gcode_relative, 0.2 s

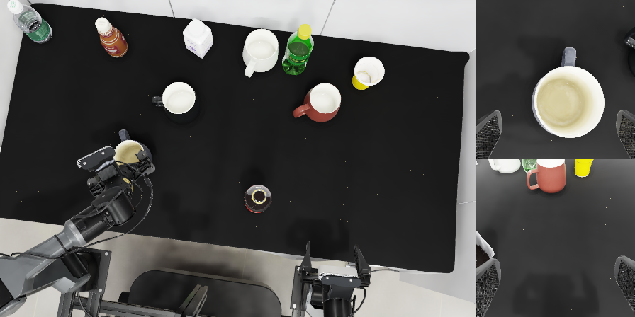R 104 -299 180, 86 2 -51, 3 -100 0, 100. L 254 202 130, 48 20 -85, 54 -84 11, 100. Camera 122 -86 1299, 15 1 -99, 9 -100 0

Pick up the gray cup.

T2 G91 G1 X2.4 Y-6.0 Z-4.1 A0.6 B-0.4 C0.7 S99.8
